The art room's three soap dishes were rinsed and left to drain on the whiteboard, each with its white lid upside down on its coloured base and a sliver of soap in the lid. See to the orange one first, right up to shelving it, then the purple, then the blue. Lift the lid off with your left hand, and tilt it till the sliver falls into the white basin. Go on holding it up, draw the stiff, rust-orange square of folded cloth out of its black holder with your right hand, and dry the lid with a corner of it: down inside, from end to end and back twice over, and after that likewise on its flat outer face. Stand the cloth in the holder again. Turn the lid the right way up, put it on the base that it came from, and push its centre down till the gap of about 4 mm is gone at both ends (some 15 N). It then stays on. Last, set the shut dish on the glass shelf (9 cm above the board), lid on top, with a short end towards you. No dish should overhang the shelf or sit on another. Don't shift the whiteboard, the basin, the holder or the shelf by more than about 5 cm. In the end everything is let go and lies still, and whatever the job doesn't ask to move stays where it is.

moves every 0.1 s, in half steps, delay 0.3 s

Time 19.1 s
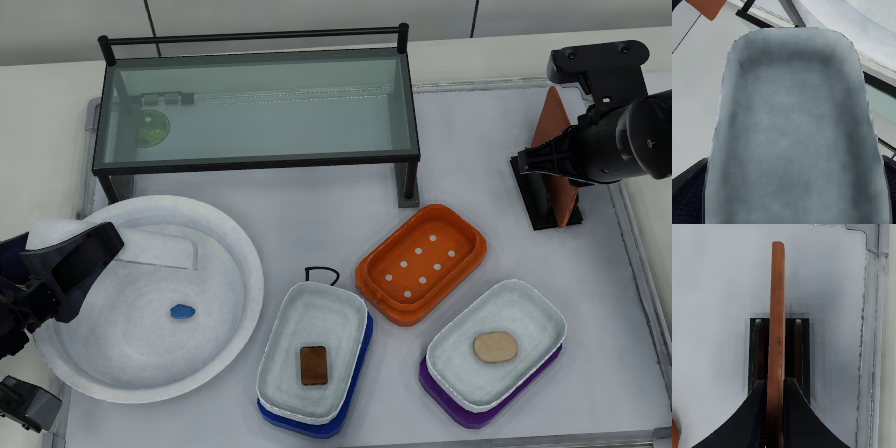C559 R554660365492586550599500515005 L449633328561522577430560538078

R500488498
R500476498
R502448498
R502420500
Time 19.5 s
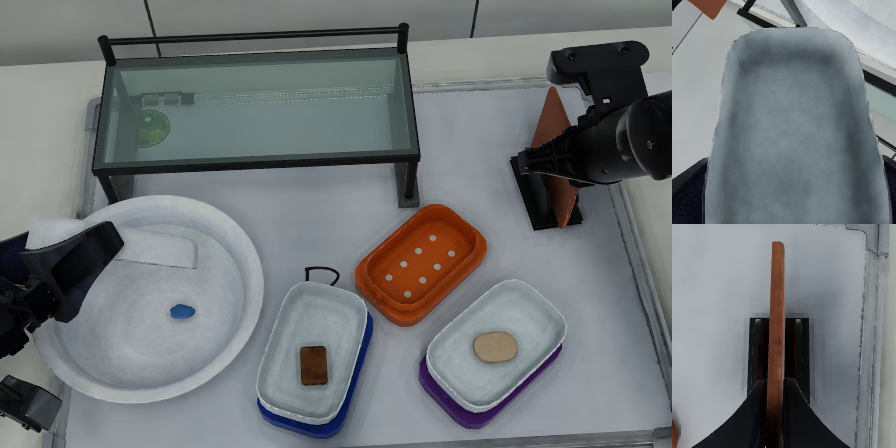C559 R554660364492586550599500516005 L449633328561521577430561538078

R498400500
R494396494 L502500502498500498490
R474408469500498502495 L514500507489496487490
R453418448500496504495 L525502511477492477490
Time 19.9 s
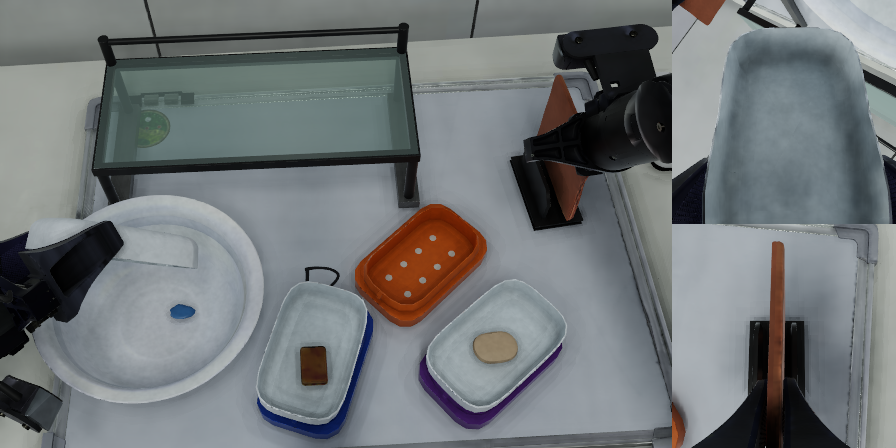C559 R555651365493587550599499515005 L449633328561521577430561538078

R428432420500492504495 L539504516464486464490
R417440402502492504495 L547504520454482456490
R413450390502492504495 L553504523448480451490
R416454386502494504495 L557502523444478449490
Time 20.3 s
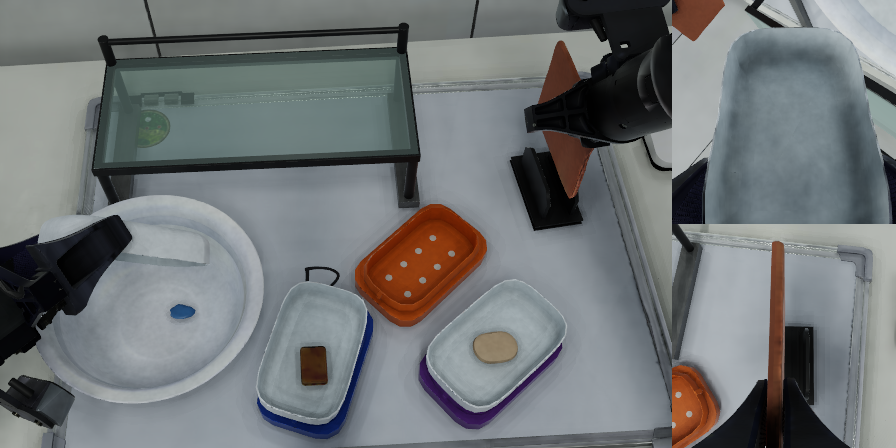C559 R548637359490586551598501518005 L453633329561522576437572529078

R418456388504494506495 L557504521444478449490
R419454390504492506495 L559506519444478449490
R421456394506492508495 L559508517444478449490
R425456398506492508495 L559512517444480451490
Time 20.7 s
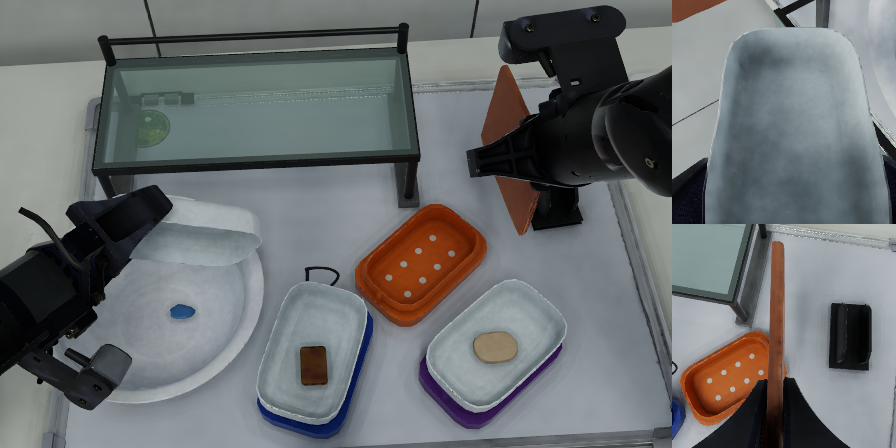C559 R532629341485584552597503524005 L463633332559527576459591499078

R434462409506494508495 L555514513448482457490
R442464417506494506495 L552514511454484462490
R451468431506494506495 L546514506460486468490
R459470444508496506495 L542514506465488472490
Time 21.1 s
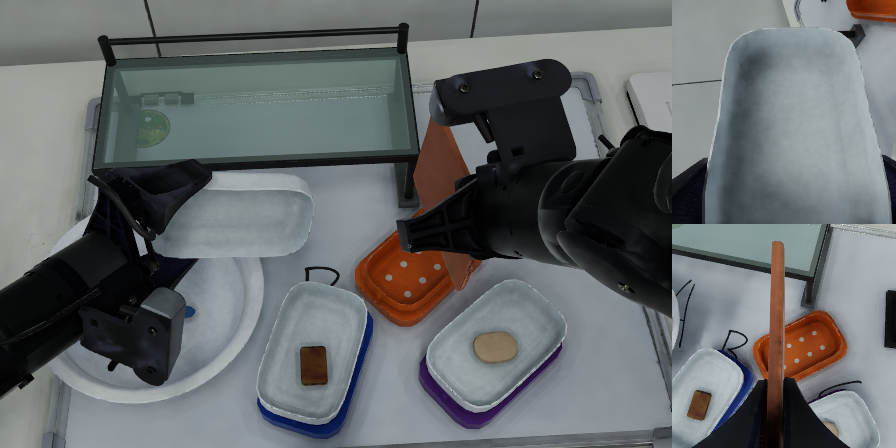C559 R517622324477581554595507530005 L473633334559532574487594470078

R466472458508498506495 L534512504471490479490
R474474467506498504495 L530512503477492483490
R479476477506498504495 L524510501481494487490
R485480485 L522510501483496489490
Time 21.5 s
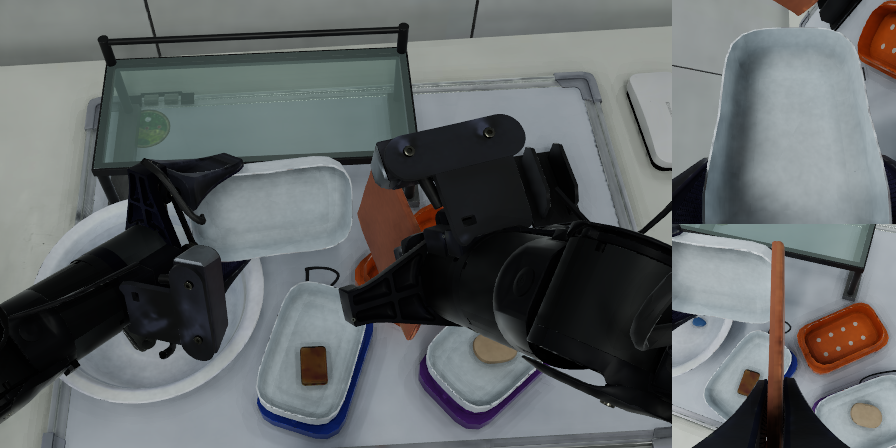C559 R509619313472578556593509535005 L480633334560535572506588452078

R494494508 L516510503486498493490
R503506526504504500495 L512510503490498498490
R506518540504506498495 L508510502
R510526549502506496495 L506510500
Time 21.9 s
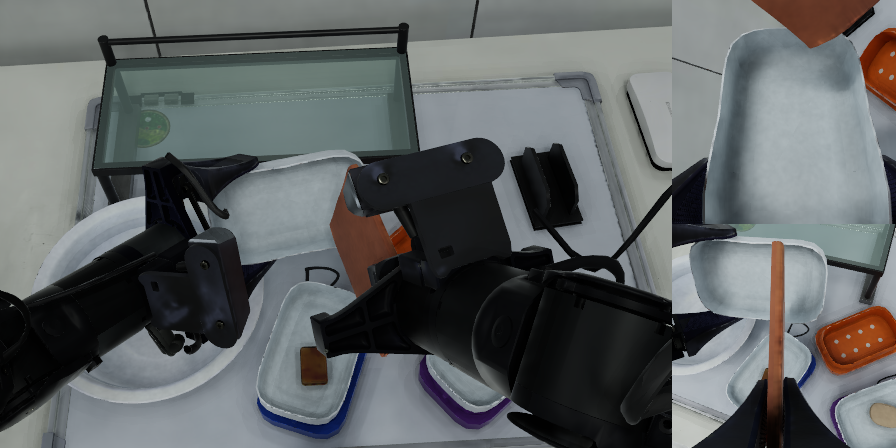C559 R505617310469576557592511536005 L483633334561536571515582445078

R510526543502506494495 L504510502
R508522534500504494495 L504508502
R505514520 L504506502
R503508510 L502504502
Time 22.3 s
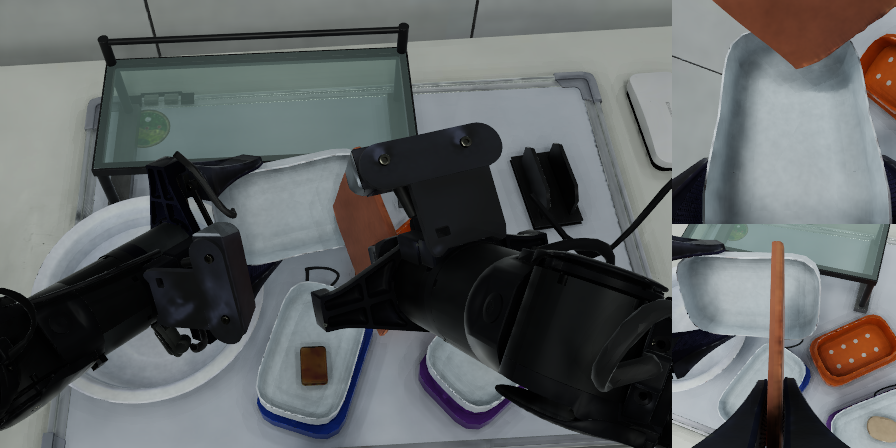C559 R506620317471576559594510533005 L483634334561537570515581444078

R502502504
R502502504
R504502504
R502502504
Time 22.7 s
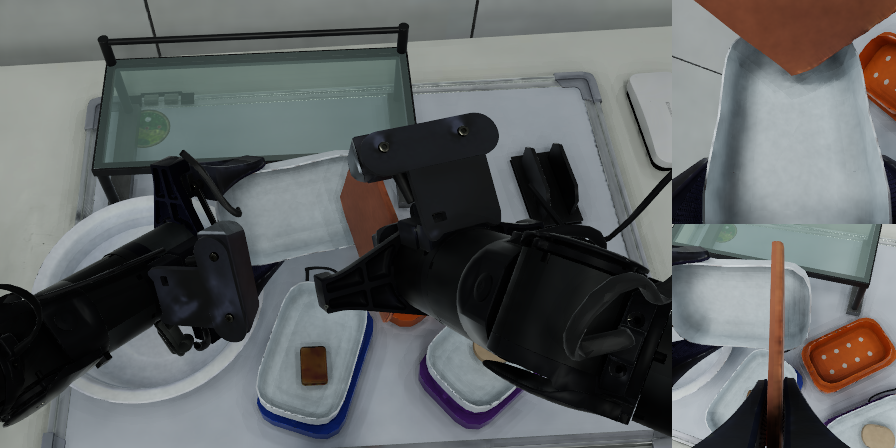C559 R506621319472576559594509532005 L484635334560539570515581443078

hold
hold
hold
hold
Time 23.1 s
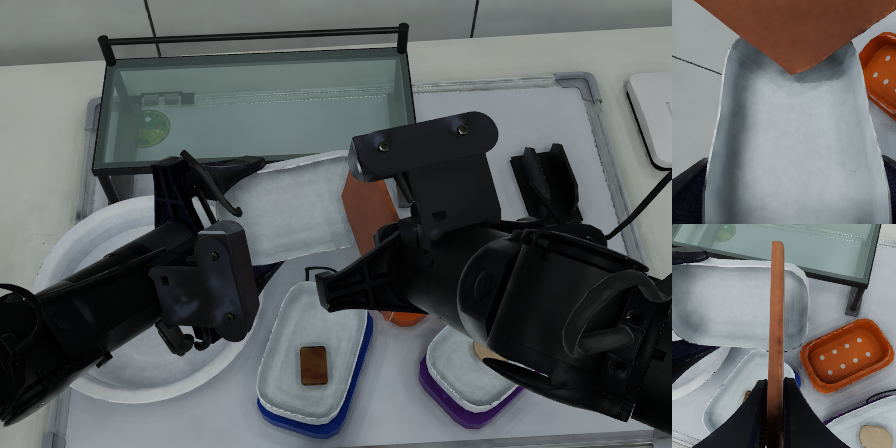C559 R507621319473576559594508533005 L484635334560539570515581443078

hold
R500500506
R499502510
R499502512
R495502512500500500495
R493502514
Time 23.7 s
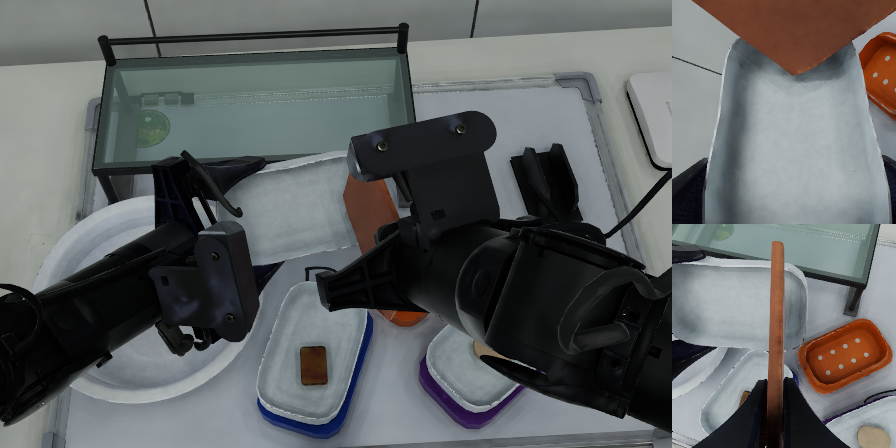C559 R507622320474576559594507532005 L484635334560539570514581443078

R493502512
R496500508
R498498506 L502496498
R498498504 L504496498
